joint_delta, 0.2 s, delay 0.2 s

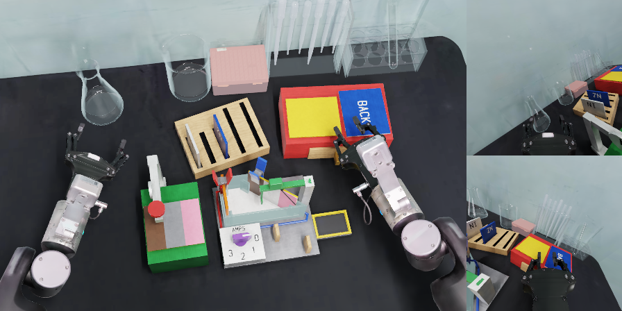R joints 12 33 -25 -87 18 5 -2, 586 -197 115, 93 31 -20, 36 -89 29, 31. L joints -11 35 25 -81 -15 -8 2, 579 251 128, 96 -26 -8, -27 -89 -36, 69. Camera 96 35 1084, 42 -2 -91, -4 -100 0

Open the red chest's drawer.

R533425550403627916397497
